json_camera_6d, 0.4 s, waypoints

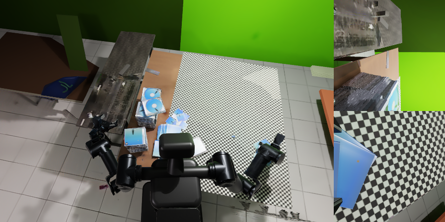R 743 266 1358, 33 1 94, 83 47 -29, 92. L -400 40 1339, 36 -64 68, 93 31 -20, 107. Camera 1365, -1 -49 -87
{"right": {"position": [0.743, 0.266, 1.358], "rotation": [0.443, -0.885, -0.144, 0.834, 0.466, -0.295], "gripper": 0.092}, "left": {"position": [-0.400, 0.040, 1.339], "rotation": [0.085, -0.699, -0.710, 0.930, 0.312, -0.196], "gripper": 0.107}}

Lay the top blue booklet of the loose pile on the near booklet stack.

{"right": {"position": [0.754, 0.262, 1.374], "rotation": [0.468, -0.869, -0.161, 0.812, 0.495, -0.310], "gripper": 0.050}, "left": {"position": [-0.400, 0.040, 1.339], "rotation": [0.085, -0.699, -0.710, 0.930, 0.312, -0.196], "gripper": 0.107}}
